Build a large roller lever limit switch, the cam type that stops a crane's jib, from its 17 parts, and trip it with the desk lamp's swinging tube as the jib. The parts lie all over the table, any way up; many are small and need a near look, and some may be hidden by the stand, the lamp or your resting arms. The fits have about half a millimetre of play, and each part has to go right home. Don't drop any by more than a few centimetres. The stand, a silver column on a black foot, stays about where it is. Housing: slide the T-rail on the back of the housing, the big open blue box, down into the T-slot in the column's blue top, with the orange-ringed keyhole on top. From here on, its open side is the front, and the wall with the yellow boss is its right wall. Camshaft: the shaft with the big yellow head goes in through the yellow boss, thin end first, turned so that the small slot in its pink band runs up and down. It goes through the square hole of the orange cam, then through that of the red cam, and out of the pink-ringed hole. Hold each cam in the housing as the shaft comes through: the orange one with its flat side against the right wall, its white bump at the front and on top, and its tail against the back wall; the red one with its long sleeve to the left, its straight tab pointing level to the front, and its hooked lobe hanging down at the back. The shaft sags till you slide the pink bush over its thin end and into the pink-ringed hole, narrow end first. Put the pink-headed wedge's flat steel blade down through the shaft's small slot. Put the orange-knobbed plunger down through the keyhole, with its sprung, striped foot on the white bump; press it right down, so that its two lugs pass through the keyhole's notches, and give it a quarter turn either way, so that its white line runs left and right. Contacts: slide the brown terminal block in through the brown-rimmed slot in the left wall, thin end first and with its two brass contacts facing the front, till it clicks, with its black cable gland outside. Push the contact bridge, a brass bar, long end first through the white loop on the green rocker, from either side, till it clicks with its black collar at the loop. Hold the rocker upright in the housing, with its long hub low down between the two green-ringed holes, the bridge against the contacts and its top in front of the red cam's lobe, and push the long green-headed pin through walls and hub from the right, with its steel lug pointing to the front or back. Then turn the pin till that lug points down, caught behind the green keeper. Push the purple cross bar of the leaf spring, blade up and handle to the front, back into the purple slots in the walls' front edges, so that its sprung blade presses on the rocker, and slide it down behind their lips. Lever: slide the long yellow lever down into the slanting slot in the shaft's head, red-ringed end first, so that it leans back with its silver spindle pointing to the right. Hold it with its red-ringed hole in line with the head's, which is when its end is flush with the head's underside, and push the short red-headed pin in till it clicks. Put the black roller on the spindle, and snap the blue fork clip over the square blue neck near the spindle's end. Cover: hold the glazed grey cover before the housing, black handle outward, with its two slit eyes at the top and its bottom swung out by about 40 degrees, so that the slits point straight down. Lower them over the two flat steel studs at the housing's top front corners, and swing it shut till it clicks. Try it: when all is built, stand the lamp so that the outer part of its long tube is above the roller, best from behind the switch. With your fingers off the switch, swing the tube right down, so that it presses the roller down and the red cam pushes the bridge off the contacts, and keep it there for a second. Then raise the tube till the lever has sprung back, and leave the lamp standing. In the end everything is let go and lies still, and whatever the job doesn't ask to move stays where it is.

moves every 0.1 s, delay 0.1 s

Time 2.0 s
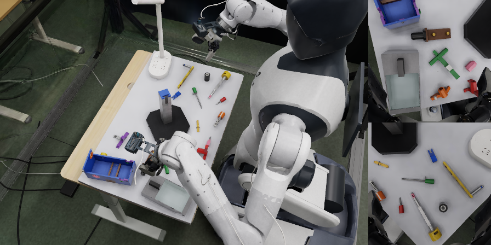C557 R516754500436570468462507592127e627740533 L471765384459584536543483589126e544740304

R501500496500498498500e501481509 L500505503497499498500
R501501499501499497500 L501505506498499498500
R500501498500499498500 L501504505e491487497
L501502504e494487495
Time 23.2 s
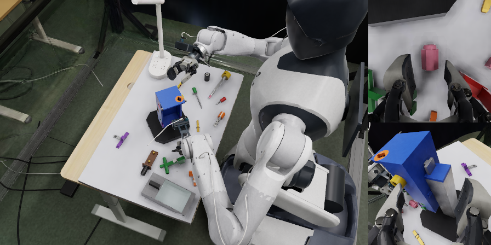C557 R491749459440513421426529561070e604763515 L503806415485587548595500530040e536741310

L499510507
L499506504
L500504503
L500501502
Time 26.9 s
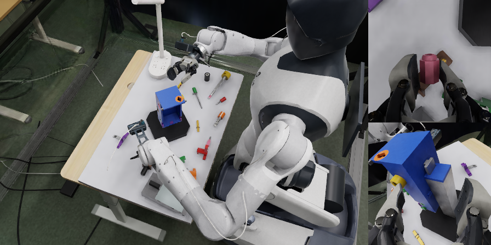C557 R491749459440513421426529561070e604763515 L461797407477584549590499544026e527739317

L490509511499495500490
L494510513499496499490
L494509510499497499490
L495507508499498500490
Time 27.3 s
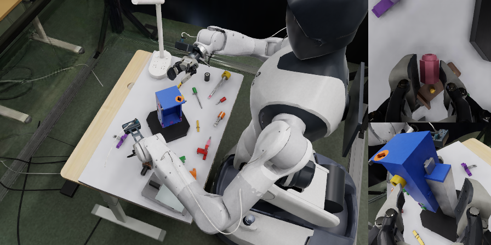C557 R491749459440513421426529561070e604763515 L456800410474585546587499550026e525742322

L496506507499498500490
L497505506
L498504506499498499490
L498504506
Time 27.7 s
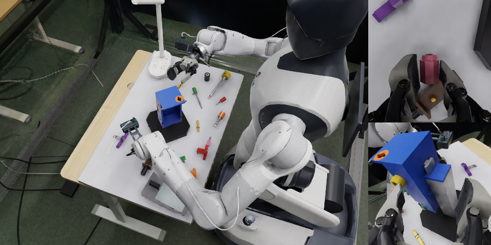C557 R491749459440513421426529561070e604763515 L454802412473586544585500552026e524743325

L498504507499499500490
L498504504
L500502503
hold
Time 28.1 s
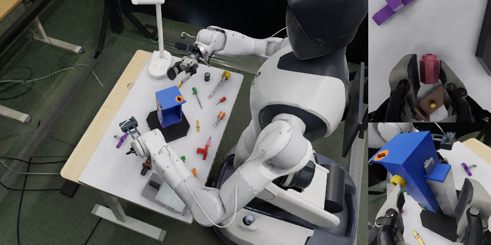C557 R491749459440513421426529561070e604763515 L453803413473586543584500554026e523744328

L501500502
L501501502
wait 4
L500504500
L500507500
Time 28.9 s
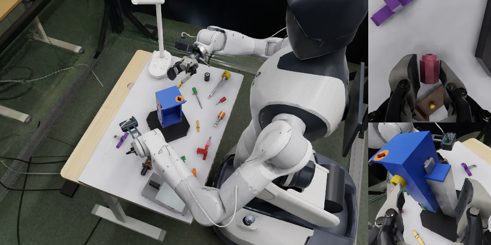C557 R491749459440513421426529561070e604763515 L453804414473586543584500554026e523744328

L501509500
L501506500
L501506500
L501506500
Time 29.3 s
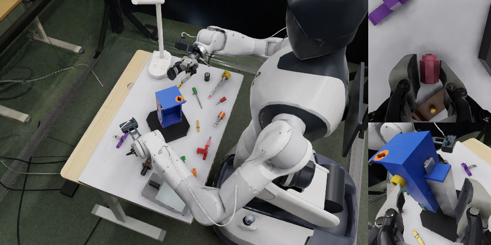C557 R491749459440513421426529561070e604763515 L453806414472586543584500554026e523744329

L502508500
L501508500
L501505500
L501502500
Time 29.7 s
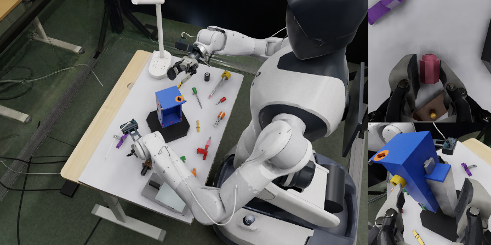C557 R491749459440513421426529561070e604763515 L453808414473586543584500554026e523745329

hold
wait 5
L500500500500499500514
L500500500500499500514
L500500500500500500512
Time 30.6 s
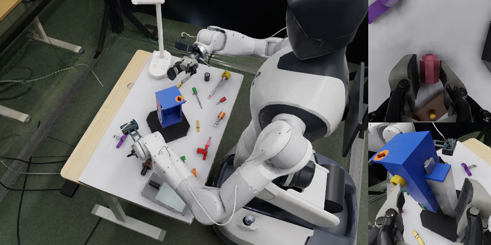C557 R491749459440513421426529561070e604763515 L454809414472586543584500554036e524745329

hold
hold
hold
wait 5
R515499502501492498483 L502494497
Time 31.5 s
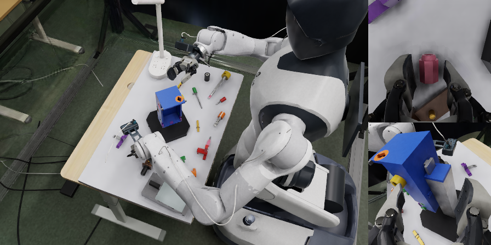C557 R491749459440513421426529561070e604762516 L454809414473586543584500554038e524745328

R530499504502485497483 L504488494
R531501496506484497489 L504485492
R528503483508485497500 L504485491
R519501483506489499500 L503490494
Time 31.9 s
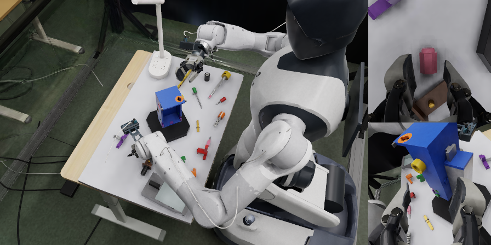C557 R501749457457519412417530547054e604759520 L455804412473586543584500554038e524744326

R515500486505491499500 L496484489501499501500
R517501484507490498500 L492476483502499501500
R516500484507489498500 L489473481
R515501482507490498500 L490472482501500502500
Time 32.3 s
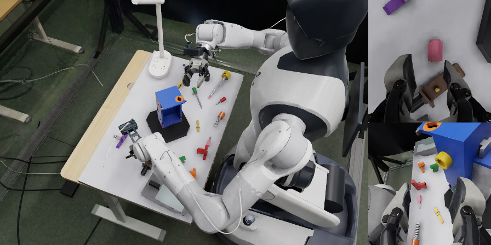C557 R510750450472529408411529536054e600756522 L453796406472585544584500554038e525740321

R515502478509490498500 L490469481502500502500
R515501477508490498500 L489471481
R515500474509489499500 L493484489
R517503471510489500500e479486504 L498495497
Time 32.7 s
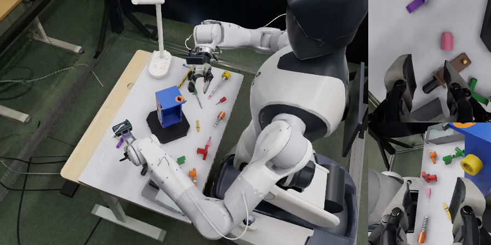C557 R515751441486541410408528527054e593753522 L450786400470584546584500554038e525736317

R515501474508491501500e483483507
R515505474510491501500
R515507470512491500500
R513505472509491501500
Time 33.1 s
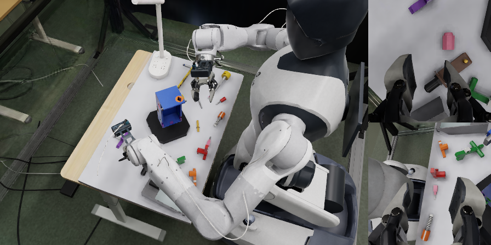C557 R521753432496551414405525520054e586749522 L450786401470584546584500554038e525736316

R510507473510492502500e475481498
R509510470512492502500e469477496
R509510473511492502500
R506512472511493502500
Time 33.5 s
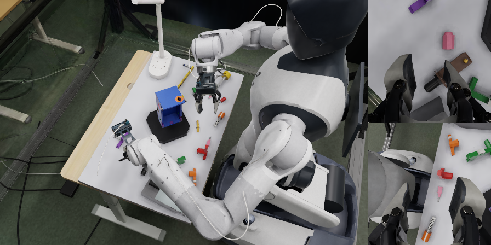C557 R525756420504563423403521512054e575744519 L450786400470584546584500554038e525736316

R502516470512494502500e468482483
R503515470511494502500e469477484
R499519475512495503500
R497522473512495503500
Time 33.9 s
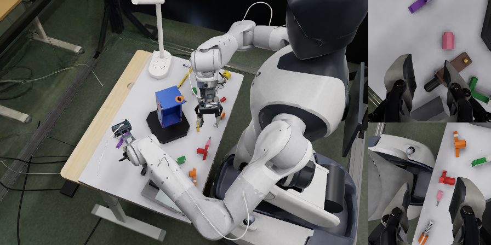C557 R526762409507575434402516507054e564738512 L450786400470584546584500554038e525736316

R497523472512495503500e471480472
R494525474512495503500e473475473
R490527479513496504500
R489529479512496504500
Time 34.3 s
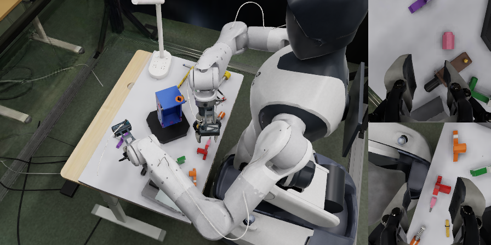C557 R524771398508585447401511503054e553731501 L450786400470584546584500554038e525736316

R494518486507498503500
R491519490506498502500e489483483
R485525490508498503500e487481478
R482530491510498504500
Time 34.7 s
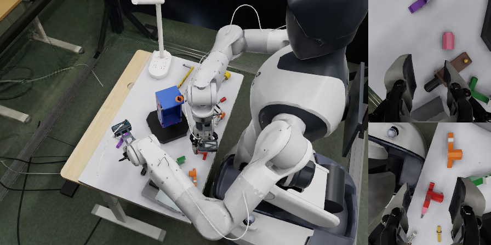C557 R519781391505591459400505500054e547728490 L450786400470584546584500554038e525736316

R489520493506499502500
R491516495504499501500
R491516495504499501500e495493484
R492516495504499501500e495492484
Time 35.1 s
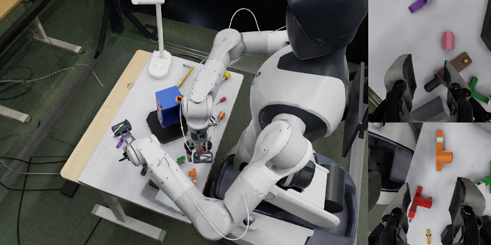C557 R515789388504594465400503498054e545725482 L450786400470584546584500554038e525736316

R491512497504499502500
R493510498503500502500
R495508498
R496507498502500500500
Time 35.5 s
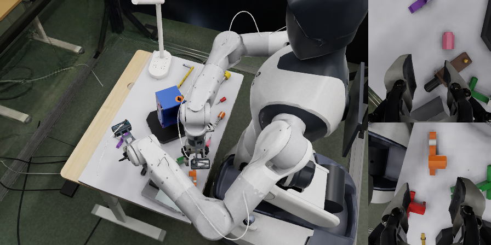C557 R512792387502595469400501498054e544724477 L450786400470584546584500554038e525736316

R497507498
R497506498502499501500
R497507498e499496493
R498505498
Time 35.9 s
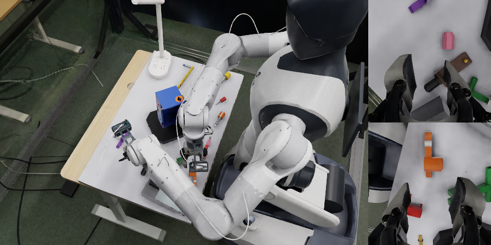C557 R511795386501596471400500497054e544724475 L450786400470584546584500554038e525736316

R498503501
hold
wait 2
R499509497501500500491
R498518495501500500491
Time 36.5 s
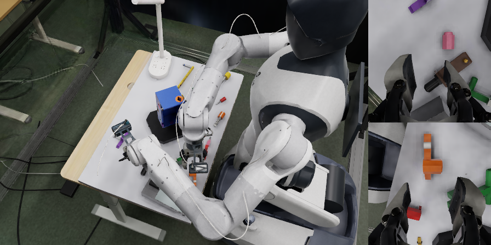C557 R510796386501596472400500497051e544724473 L450786400470584546584500554038e525736316

R501522494500500499494
R501520495
R502516496
R502512497
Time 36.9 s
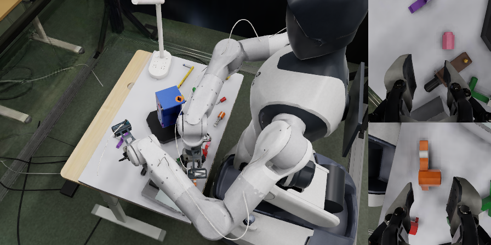C557 R510804384501596472400500497046e544727470 L450786400470584546584500554038e525736316

R501508498e504512497
R501506498e504512498
R502503497
hold
